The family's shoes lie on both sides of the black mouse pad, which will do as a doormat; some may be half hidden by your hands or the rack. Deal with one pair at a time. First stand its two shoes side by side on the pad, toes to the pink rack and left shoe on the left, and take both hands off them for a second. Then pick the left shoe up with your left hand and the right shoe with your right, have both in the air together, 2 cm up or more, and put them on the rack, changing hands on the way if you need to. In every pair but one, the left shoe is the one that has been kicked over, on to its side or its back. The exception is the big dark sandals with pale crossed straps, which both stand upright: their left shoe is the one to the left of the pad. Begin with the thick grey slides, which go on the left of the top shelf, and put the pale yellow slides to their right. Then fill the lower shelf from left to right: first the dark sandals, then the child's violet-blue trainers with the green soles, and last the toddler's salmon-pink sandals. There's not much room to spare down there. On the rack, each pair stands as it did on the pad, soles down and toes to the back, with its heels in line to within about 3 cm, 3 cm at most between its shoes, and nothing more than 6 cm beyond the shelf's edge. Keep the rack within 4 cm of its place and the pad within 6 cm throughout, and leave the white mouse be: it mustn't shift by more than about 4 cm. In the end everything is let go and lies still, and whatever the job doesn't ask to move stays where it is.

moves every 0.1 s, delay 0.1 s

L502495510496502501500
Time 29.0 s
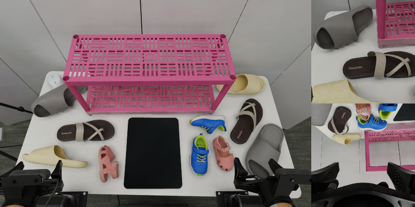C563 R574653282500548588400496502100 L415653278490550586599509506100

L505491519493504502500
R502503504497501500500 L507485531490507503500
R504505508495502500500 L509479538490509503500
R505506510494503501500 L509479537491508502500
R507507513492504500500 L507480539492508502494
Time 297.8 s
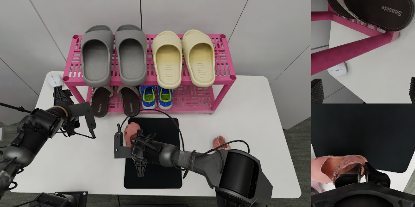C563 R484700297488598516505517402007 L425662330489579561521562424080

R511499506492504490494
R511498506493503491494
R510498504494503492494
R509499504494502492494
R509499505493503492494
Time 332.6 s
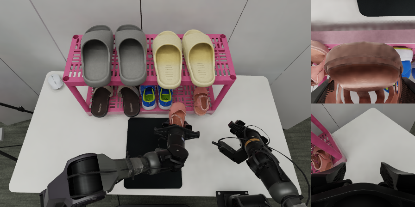C563 R585679317522570568582524448071 L522686326513565575401507512058

R501498500 L517495527499505501490
L514498528499504501490
L514501533499504502490
L514501538499504502490
L511501531499503502490
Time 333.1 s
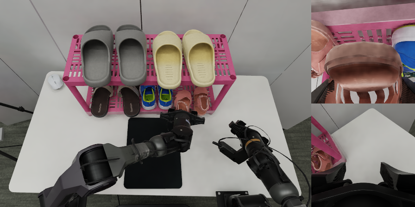C563 R586678317523570568582524448071 L527684340514566574401504515058

L510507525
L509511520499500501490
L509513518
L507512515499499501490
L505510514
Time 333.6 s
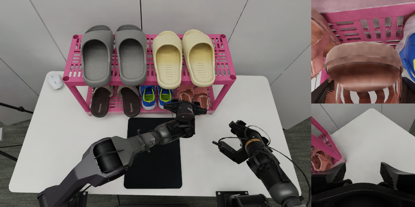C563 R586678317523570568581525447071 L531687350513567573401503515058

L503508512499499501490
L503507510
L503506508499499500490
L502507508498495501490
L501508508496491502490
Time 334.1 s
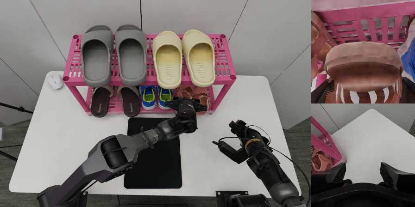C563 R586678317523569568581525447071 L532689353511568573401502513058

L500508506495490502490
L499506503497494502490
L500505501498498501490
L501503501
L502502501
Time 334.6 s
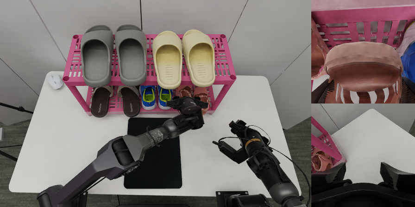C563 R586678317523569568581525447071 L531690355502571570400500503058

L503502502
L502501502
hold
hold
hold
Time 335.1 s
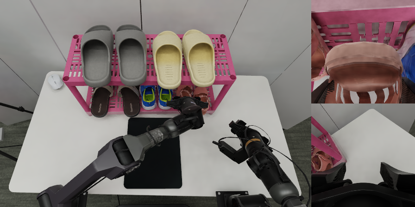C563 R586678317523569568581525447071 L531691355502571570400500503058

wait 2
L503511500500499499490
L504521501500498499490
L504525500
L504523500
L503516501
L501514501
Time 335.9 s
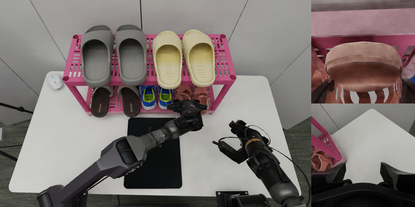C563 R586678317523569568581525447071 L532699355501572569400501501058

L500510500
L500506499
L500503499
L500502499
hold
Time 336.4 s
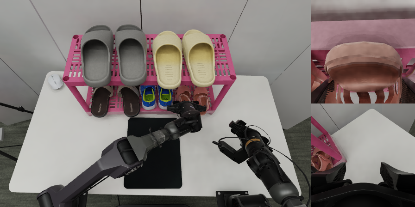C563 R586678317523569568581525447071 L532701356501571570400501501058

hold
L500500500500500500515
L500500499500500500515
L500500499500500500511
hold
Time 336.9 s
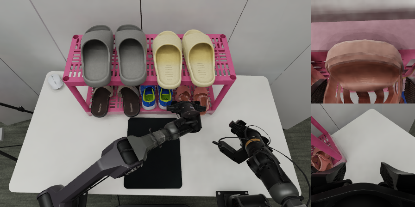C563 R586678317523569568581525447071 L532702356501571570400500501071

L501492491
L501483482
L499469473499499499500
L497457468
L480453478497495495500
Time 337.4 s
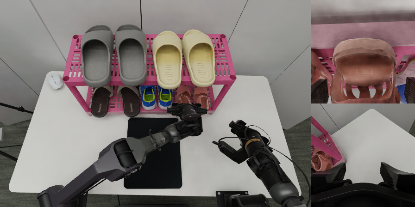C563 R586678317523569568581525447071 L532697350502571570400501502071

L462455490495491493500
L453470499494488493500
L450483506495488493500
L452492507495488493500
L469496504496492495500
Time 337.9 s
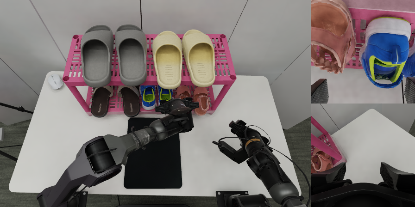C563 R586678317523569568581525447071 L517682347499574567401507490071

L471496500497492494500
L466496497497491494500
L460495494496490493500
L470496497497492495500
L470496496497492495500
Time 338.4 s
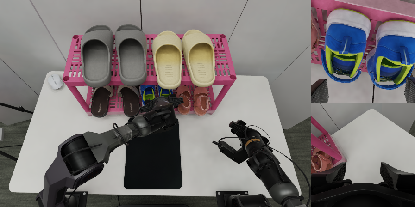C563 R586678317523569568581525447071 L503681347496577563403512479071

L466496493497491494500
L460496490496489493500
L471497494497491495500
L470497494497491495500
L466498492497491494500
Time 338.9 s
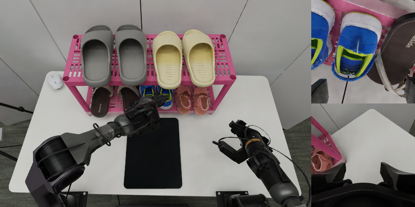C563 R586678317523569568581525447071 L489679344493580560407517467071

L459497490496490494500
L470498493497492495500
L471498492497492495500
L467499490498491494500
L461499488497490493500
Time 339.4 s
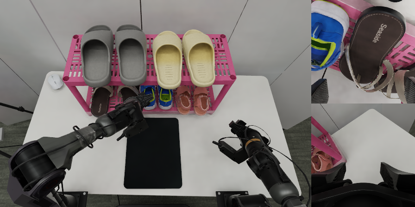C563 R586678317523569568581525447071 L474678341491582556412521456071

L471499492498492495500
L472499491498492495500
L468499488498492494500
L461500485498490493500
L472500490499492495500
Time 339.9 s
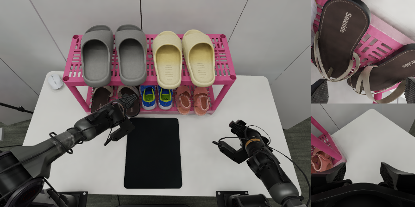C563 R586678317523569568581525447071 L459677336490584553420525446071

L473501487499492495500
L470501484499491494500
L464501481499490494500
L474501486500492495500
L476502484500492495500
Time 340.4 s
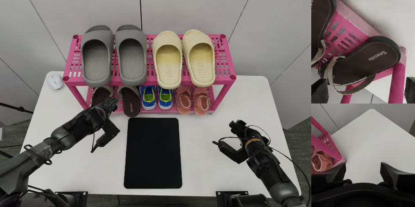C563 R586678317523569568581525447071 L447677331489585552427528438071

L473502481501490495500
L470503479501489495500
L476503483500491495500
L481502485500492496500
L485502487501493496500
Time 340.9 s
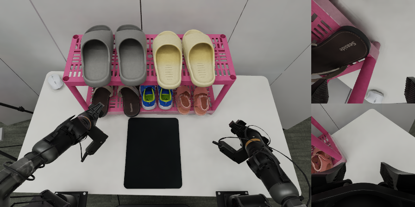C563 R586678317523569568581525447071 L436678324486585552436532430071

L487502487501494497500
L489502489500495497500
L490501491500495497500
L492501493500496498500
L493502493500496498500
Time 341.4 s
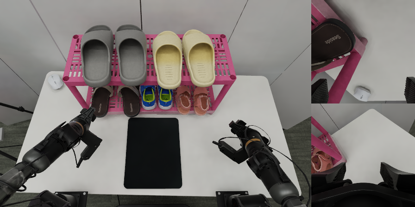C563 R586678317523569568581525447071 L431678320485584552441534427071

L493502493500496498500
L493502493500496497500
L495501495500497498500
L498501497500498498500
L499501498
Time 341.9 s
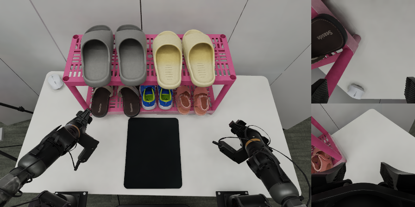C563 R586678317523569568581525447071 L428679317484584552443535426071

hold
hold
hold
hold
hold
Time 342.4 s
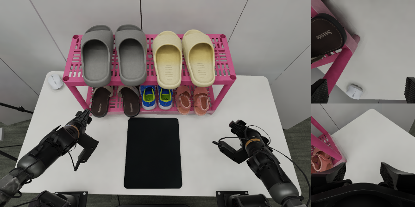C563 R586678317523569568581525447071 L428679317485584551444536425071

hold
hold
hold
hold
hold
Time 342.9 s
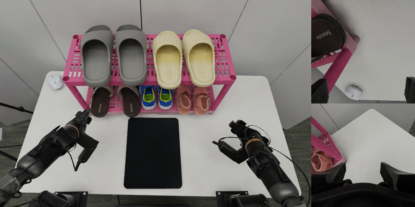C563 R586678317523569568581525447071 L428679317485585551445536425071

hold
hold
hold
hold
hold
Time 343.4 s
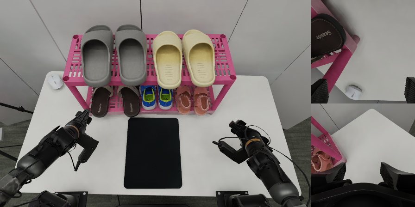C563 R586678317523569568581525447071 L428679317485585551445536425071

hold
hold
hold
hold
hold
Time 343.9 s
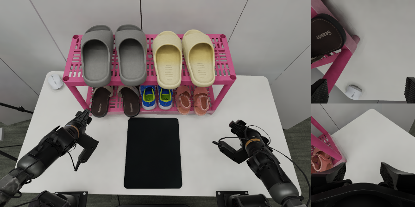C563 R586678317523569568581525447071 L428679317485585551445536425071

done
